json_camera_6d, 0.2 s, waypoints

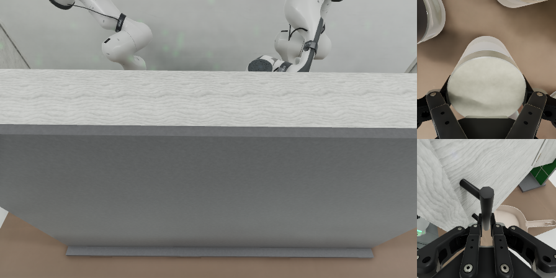R -665 -235 826, 70 61 37, -34 74 -57, 16. L 144 5 971, -1 60 80, -86 40 -31, 77. Camera 879, 1 -60 -80
{"right": {"position": [-0.665, -0.235, 0.826], "rotation": [0.622, -0.278, -0.732, -0.343, 0.744, -0.573], "gripper": 0.016}, "left": {"position": [0.144, 0.005, 0.971], "rotation": [0.509, 0.691, -0.514, -0.861, 0.403, -0.311], "gripper": 0.077}}

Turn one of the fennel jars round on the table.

{"right": {"position": [-0.663, -0.232, 0.821], "rotation": [0.616, -0.287, -0.734, -0.331, 0.751, -0.571], "gripper": 0.000}, "left": {"position": [0.143, 0.007, 0.973], "rotation": [0.620, 0.630, -0.468, -0.785, 0.491, -0.377], "gripper": 0.037}}
